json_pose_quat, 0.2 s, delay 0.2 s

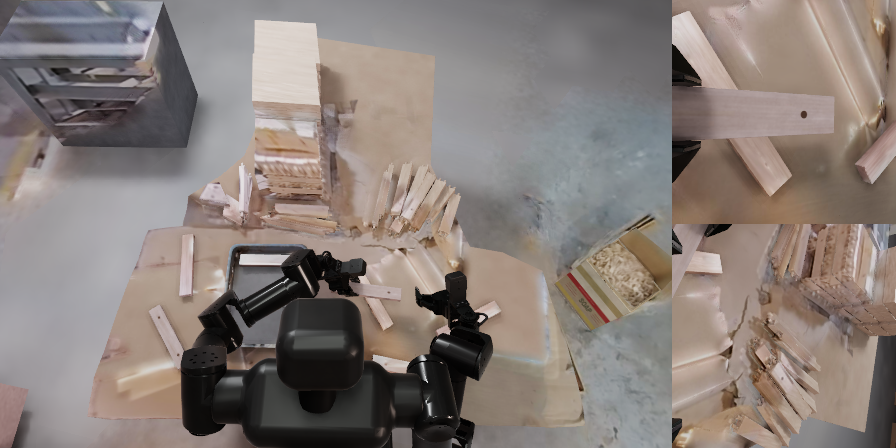R 361 -320 260, 79 25 -56, 30 -96 -1, 107. L 399 -97 90, -6 -58 -81, -99 10 0, 42. Camera -89 -27 1428, 48 0 -88, 2 -100 1
{"right": {"position": [0.361, -0.320, 0.260], "rotation": [0.075, -0.873, -0.129, -0.464], "gripper": 0.107}, "left": {"position": [0.399, -0.097, 0.090], "rotation": [0.228, 0.637, -0.707, 0.205], "gripper": 0.042}}

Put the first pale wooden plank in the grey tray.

{"left": {"position": [0.411, -0.033, 0.092], "rotation": [0.229, 0.643, -0.700, 0.210], "gripper": 0.026}}
